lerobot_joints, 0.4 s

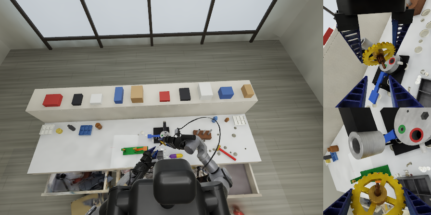R joints -24 -29 21 -116 -55 69 -24, 375 -3 159, 35 65 -67, -29 -61 -74, 76. L joints 15 40 -36 -135 -15 22 106, 317 49 180, 75 -59 -29, -59 -40 -70, 34. Camera 31 19 1317, 49 -2 -87, -5 -100 0
{"right_j1.pos": -24.2, "right_j2.pos": -29.4, "right_j3.pos": 21.2, "right_j4.pos": -115.8, "right_j5.pos": -55.2, "right_j6.pos": 69.5, "right_j7.pos": -24.2, "right_grip.pos": 73, "left_j1.pos": 14.6, "left_j2.pos": 39.8, "left_j3.pos": -36.5, "left_j4.pos": -135.5, "left_j5.pos": -15.3, "left_j6.pos": 21.8, "left_j7.pos": 106.3, "left_grip.pos": 33}

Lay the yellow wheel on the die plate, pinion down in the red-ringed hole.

{"right_j1.pos": -21.7, "right_j2.pos": -32.3, "right_j3.pos": 26.0, "right_j4.pos": -120.0, "right_j5.pos": -45.9, "right_j6.pos": 64.5, "right_j7.pos": -33.5, "right_grip.pos": 34, "left_j1.pos": 14.8, "left_j2.pos": 39.8, "left_j3.pos": -36.4, "left_j4.pos": -135.5, "left_j5.pos": -15.4, "left_j6.pos": 21.8, "left_j7.pos": 106.3, "left_grip.pos": 33}
